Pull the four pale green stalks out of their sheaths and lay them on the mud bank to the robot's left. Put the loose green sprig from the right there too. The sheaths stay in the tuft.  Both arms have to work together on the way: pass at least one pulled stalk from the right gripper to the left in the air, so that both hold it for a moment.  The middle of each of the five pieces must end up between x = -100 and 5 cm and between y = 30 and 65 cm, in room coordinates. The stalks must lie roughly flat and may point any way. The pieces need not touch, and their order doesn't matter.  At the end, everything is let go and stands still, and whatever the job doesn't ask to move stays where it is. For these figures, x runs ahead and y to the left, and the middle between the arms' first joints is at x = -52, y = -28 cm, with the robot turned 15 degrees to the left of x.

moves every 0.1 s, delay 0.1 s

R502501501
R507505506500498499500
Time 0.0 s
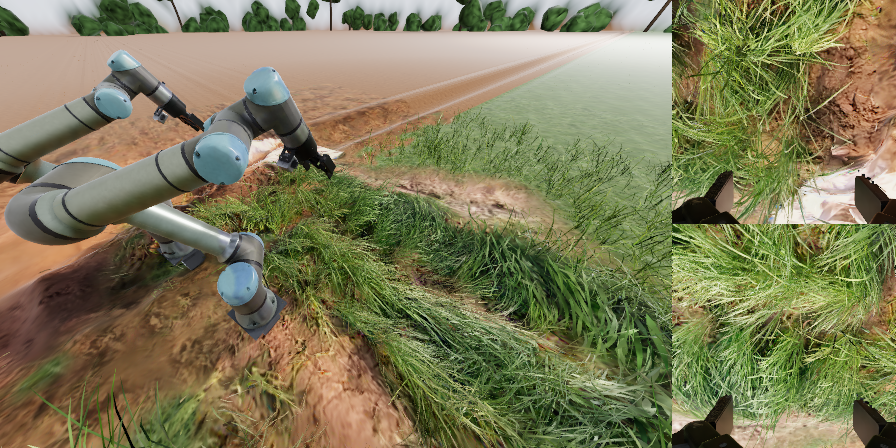C546 R483591398528587542416501554088 L343591490529587539417502556087

R514510512500496499500
R520517519500494499500
R525523526501493498500
R528530534501491497500
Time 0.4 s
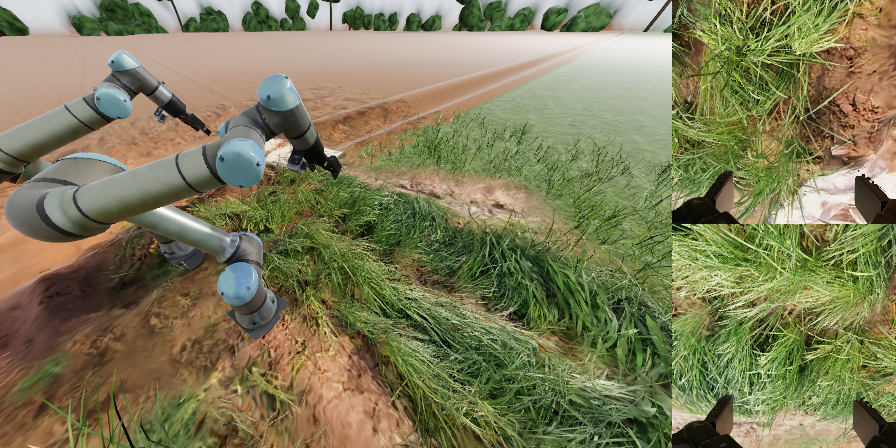C546 R487593401527586543414502551088 L343591490529587539417502556087

R528537540501489497500
R526543545501488497500
R521550550501488497500
R515555554502487497500
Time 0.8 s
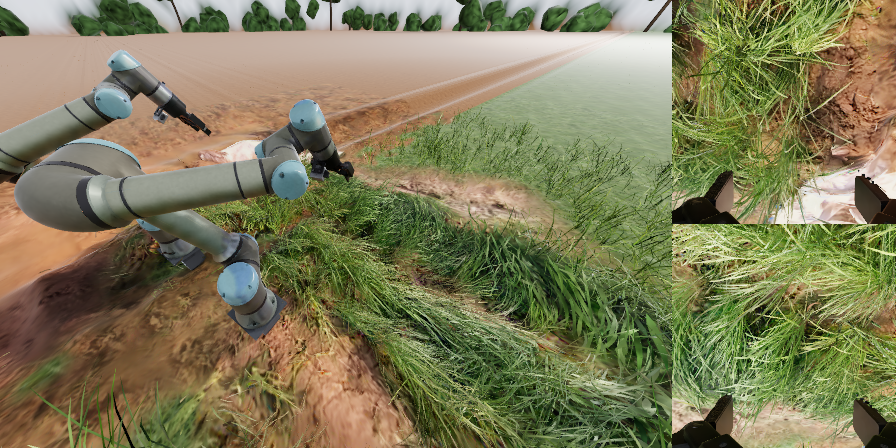C546 R498606415525585547408505540088 L343591490529587539417502556087

R508561556502486497500
R500564556502485496500
R491567555502485496500
R482568553502486496500
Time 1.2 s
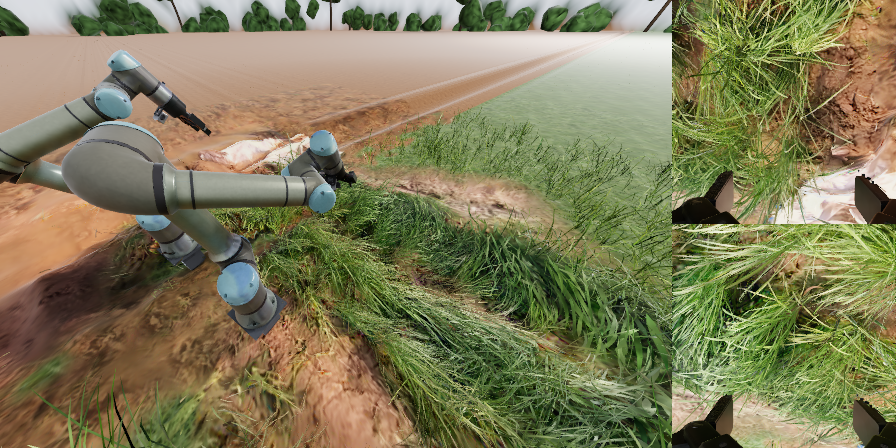C546 R501630438519582554403509521088 L343591490529587539417502556087

R475568549502486497500
R468566544502486497500
R464562537502487497500
R460557531502488497500
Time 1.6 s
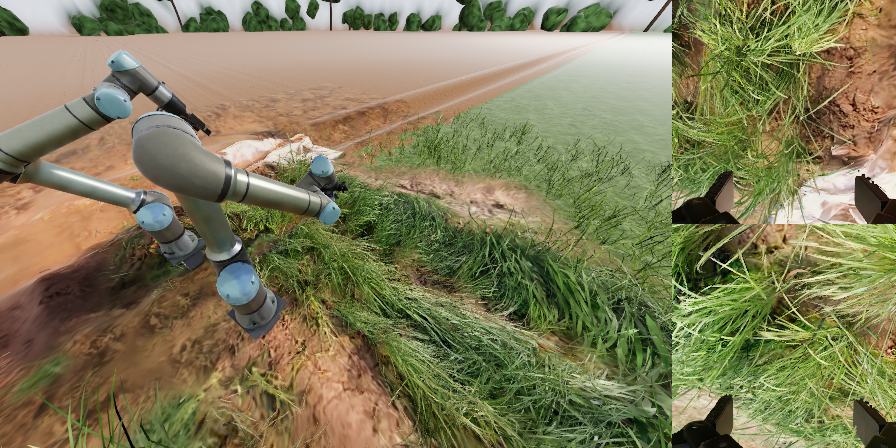C546 R492655456513580559401513504088 L343591490529587539417502556087

R459552526502489497500
R460546520502490497500
R464539515502491498500
R470531510501493499500
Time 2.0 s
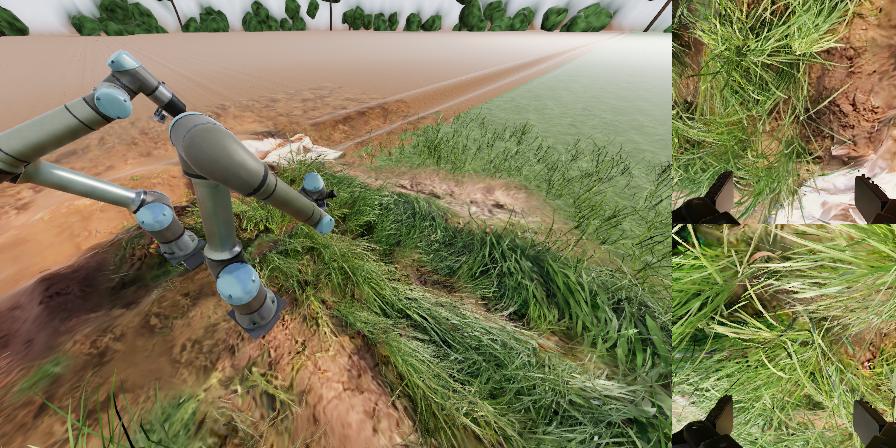C546 R478673465508577563402517491088 L343591490529587539417502556087

R477522507501494499500
R485513503500497499500
R493506501
R498502500
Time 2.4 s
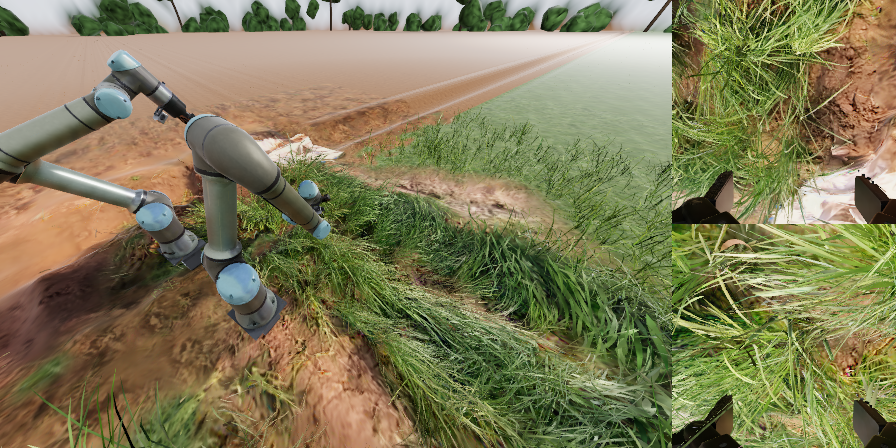C546 R471680467505577564403519485088 L343591490529587539417502556087

hold
hold
hold
R500505504500500500460
R500510508500500500460
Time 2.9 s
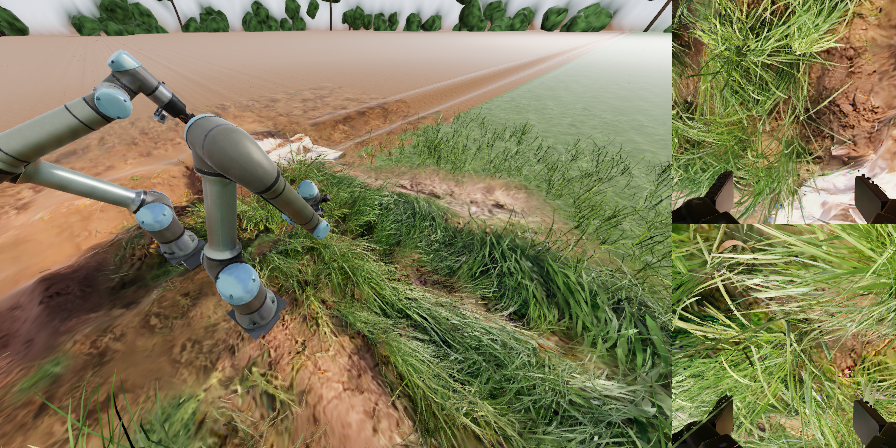C546 R470681467505577564403519485087 L343591490529587539417502556087

R501513511500500500460
R501512510500500500460
R501510509500500500473
R501511509501500500484
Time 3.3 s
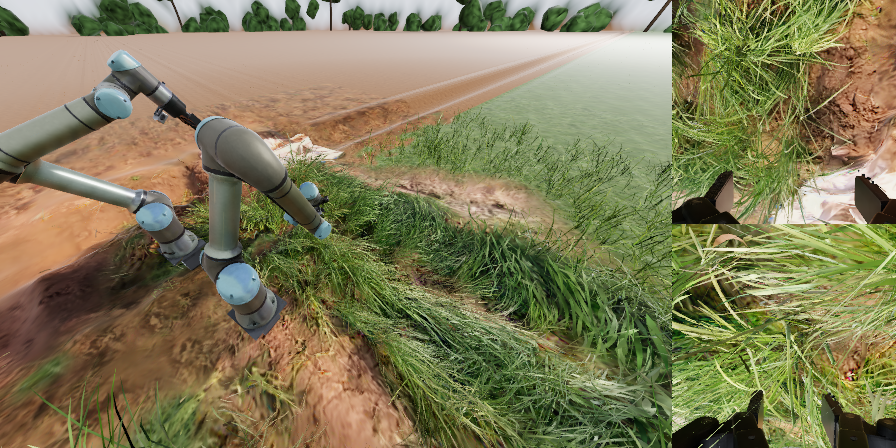C546 R470685471505577564403518485039 L343591490529587539417502556087

R501511510
R501513510
R500512511
R501511509
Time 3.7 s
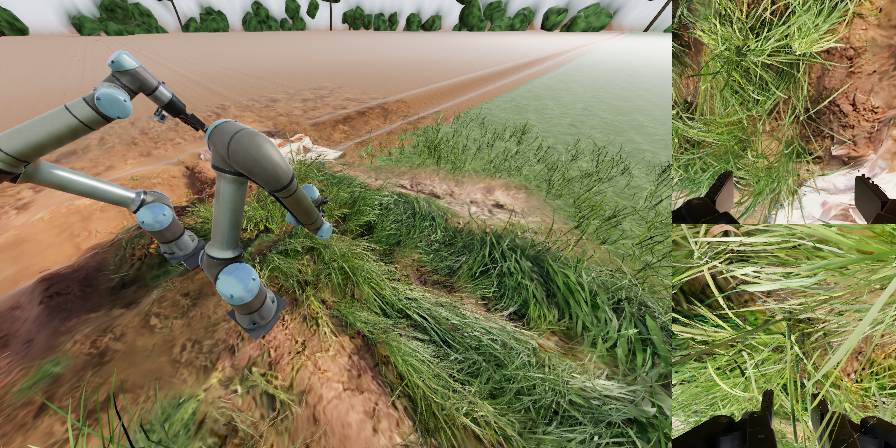C546 R471690474505576564403519485030 L343591490529587539417502556087

R501509508
R501507506
R500505504500500500470
R500502502500500500470
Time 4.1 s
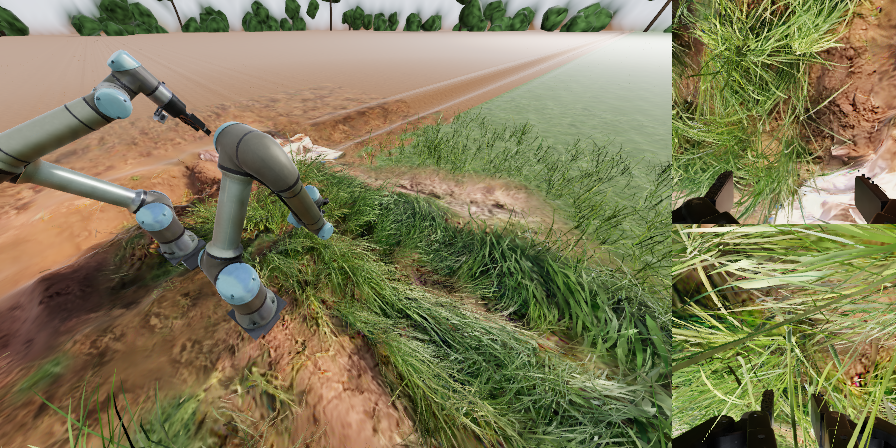C546 R471693477505576564403518485030 L343591490529587539417502556087

R501500501500500500471
R501499501500500500486
R500500500500500500493
R500500500500500500494
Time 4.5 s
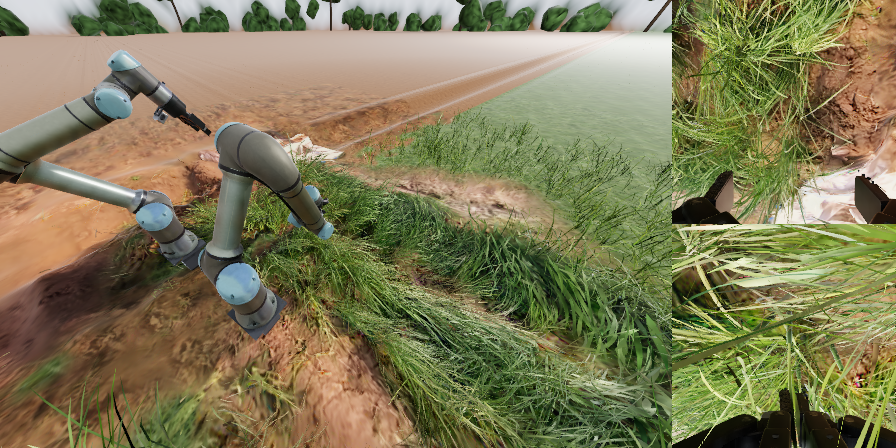C546 R471693477505577564403518485006 L343591490529587539417502556087

R499494498500500500494
R498489496
R499489497
R499489497
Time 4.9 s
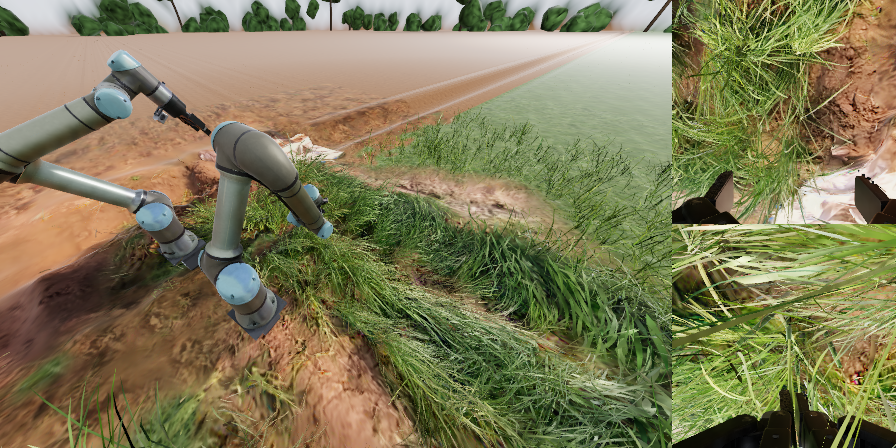C546 R470692477505577564403518485006 L343591490529587539417502556087

R499488496
R498483494
R498483495
R498483495
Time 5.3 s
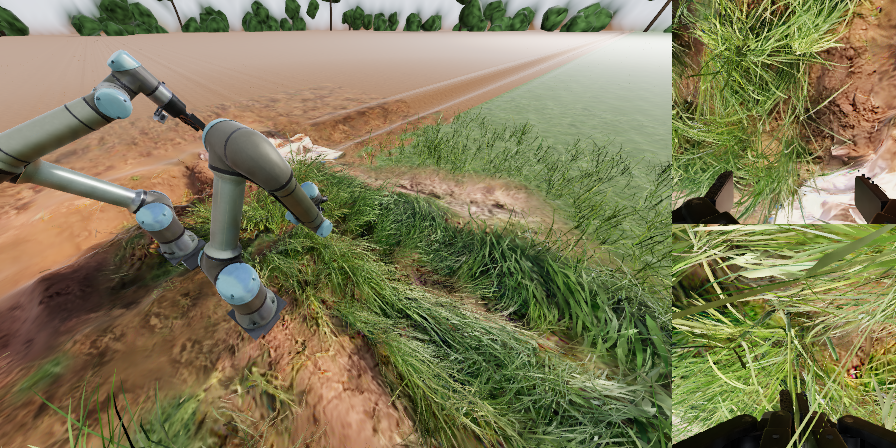C546 R470687475505577564403518485006 L343591490529587539417502556087

R498484495
R498484494
R498484495
R498484495
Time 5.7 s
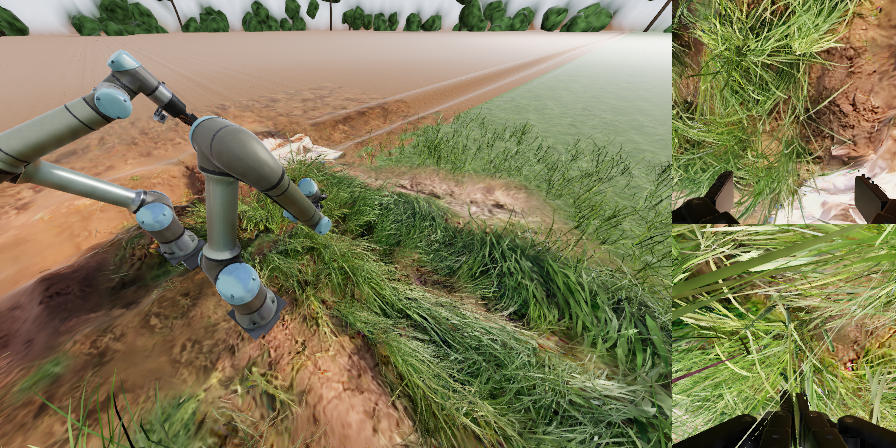C546 R469681473505577564403518485006 L343591490529587539417502556087

R498484495
R498484494
R498484495
R499490496
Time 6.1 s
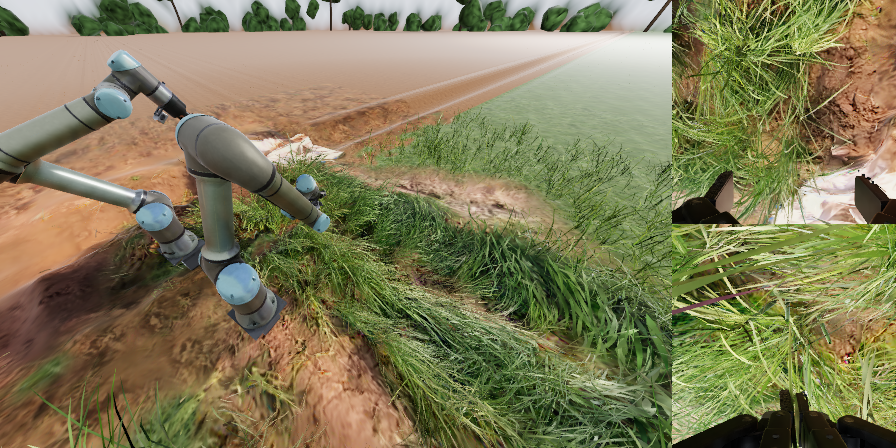C546 R468675472505577564403518485006 L343591490529587539417502556087

R500495498
hold
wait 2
R499494501501501503494
R494481503503504510494
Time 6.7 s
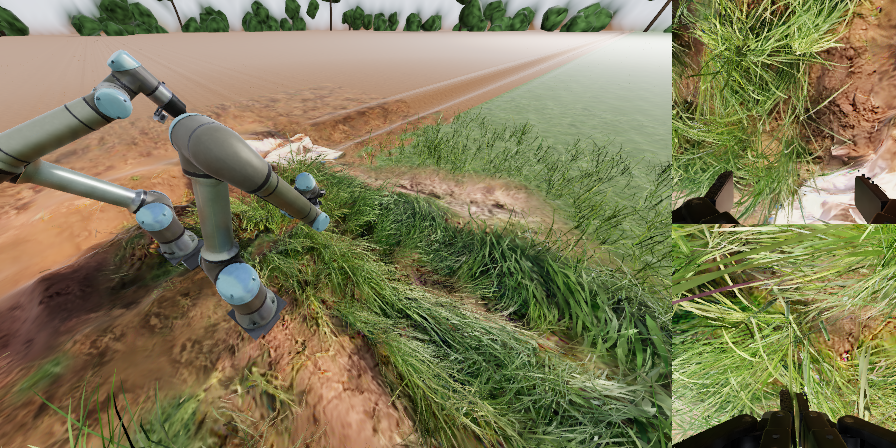C546 R468673471504577564403518485006 L343591490529587539417502556087

R488460506505508521494
R483440507507511529494
R479427505508512535494
R477421502507513537494
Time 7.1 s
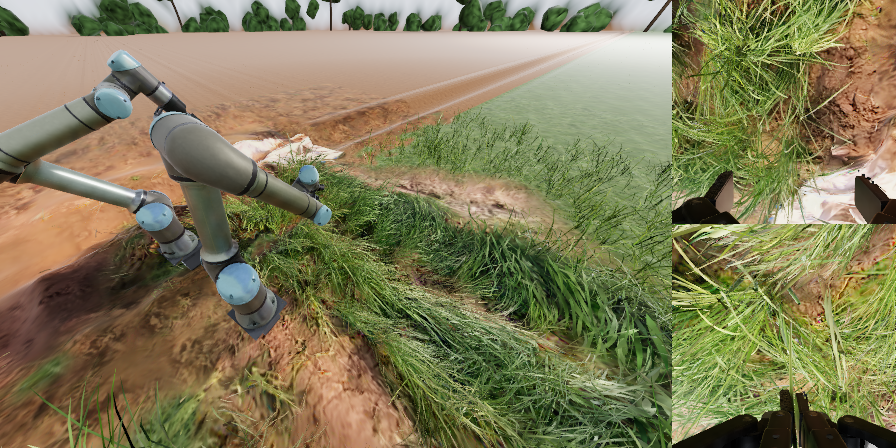C546 R463658473490571569401491496006 L343591490529587539417502556087

R477422499506511535494
R481433497504509529494
R487455497503506519494
R495479498501503509494
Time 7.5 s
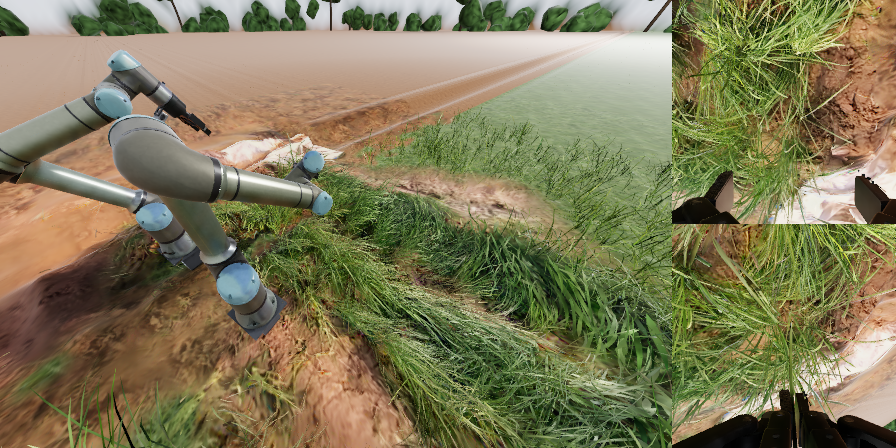C546 R455632472473558577413451506006 L343591490529587539417502556087

R499495500
hold
hold
hold
